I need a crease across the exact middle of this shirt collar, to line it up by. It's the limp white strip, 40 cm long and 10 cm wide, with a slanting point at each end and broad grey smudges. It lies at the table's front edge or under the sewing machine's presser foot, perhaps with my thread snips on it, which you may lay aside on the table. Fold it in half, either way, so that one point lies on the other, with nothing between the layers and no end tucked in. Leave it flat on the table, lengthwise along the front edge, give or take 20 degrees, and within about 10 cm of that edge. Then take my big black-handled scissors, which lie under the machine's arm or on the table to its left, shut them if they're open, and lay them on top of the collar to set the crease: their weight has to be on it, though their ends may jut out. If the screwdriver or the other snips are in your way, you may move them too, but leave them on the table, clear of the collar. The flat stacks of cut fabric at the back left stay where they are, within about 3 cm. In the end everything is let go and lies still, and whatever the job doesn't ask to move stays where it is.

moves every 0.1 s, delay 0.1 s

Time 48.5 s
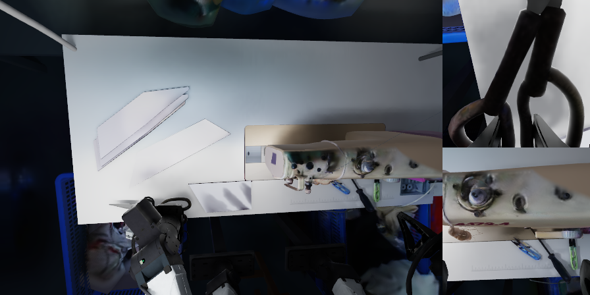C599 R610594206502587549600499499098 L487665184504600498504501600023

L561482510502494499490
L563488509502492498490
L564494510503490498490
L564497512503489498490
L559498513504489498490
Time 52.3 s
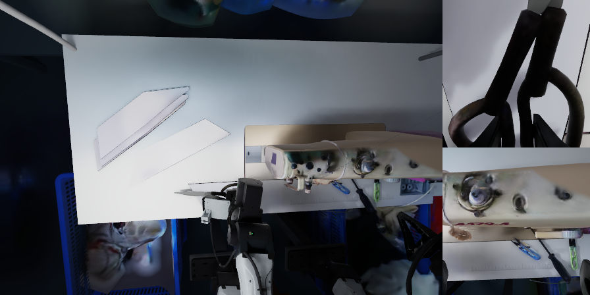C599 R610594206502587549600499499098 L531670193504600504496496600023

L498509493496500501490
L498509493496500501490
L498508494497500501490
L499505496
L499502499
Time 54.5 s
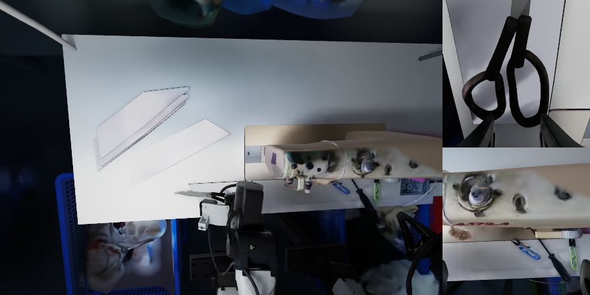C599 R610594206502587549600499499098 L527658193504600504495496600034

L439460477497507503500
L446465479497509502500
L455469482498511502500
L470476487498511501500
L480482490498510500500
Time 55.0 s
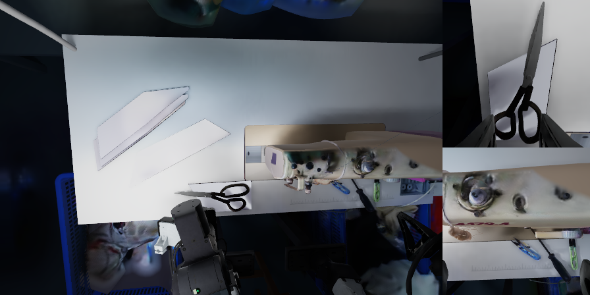C599 R610594206502587549600499499098 L503645188500600503494497600034

L491488494498508500500
L497493496499505500500
L501496498499504500500
L501496499
L500496500
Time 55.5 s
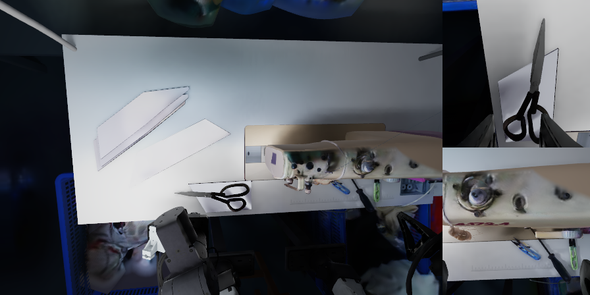C599 R610594206502587549600499499098 L499642186500600502501498600034

L500496500
L500496501
L500497501
hold
hold
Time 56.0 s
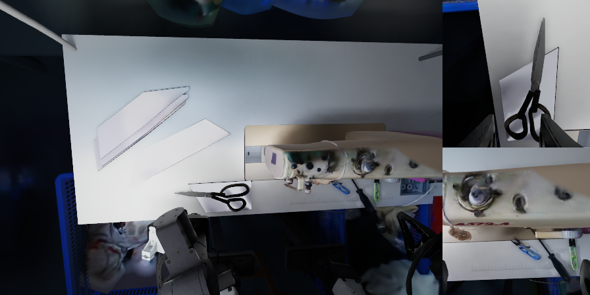C599 R610594206502587549600499499098 L499641186500600502502498600034

hold
hold
hold
hold
hold
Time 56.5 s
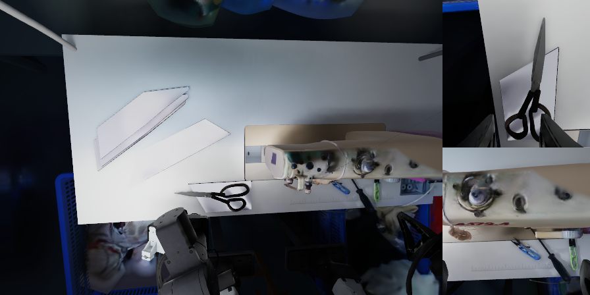C599 R610594206502587549600499499098 L499641186500600502502498600034

hold
hold
hold
hold
hold
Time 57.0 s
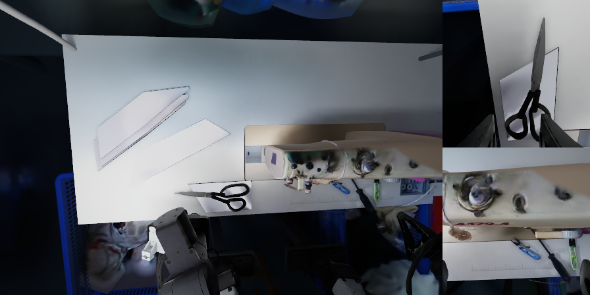C599 R610594206502587549600499499098 L499641186500600502502498600034

hold
hold
hold
hold
hold
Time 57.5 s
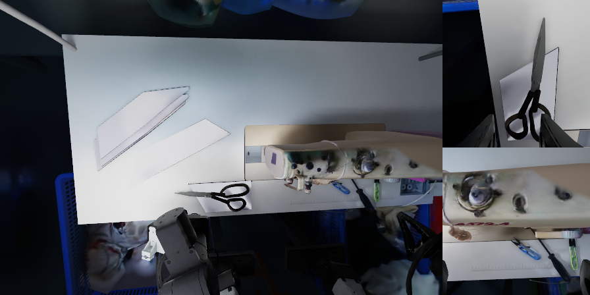C599 R610594206502587549600499499098 L499641186500600502502498600034

done
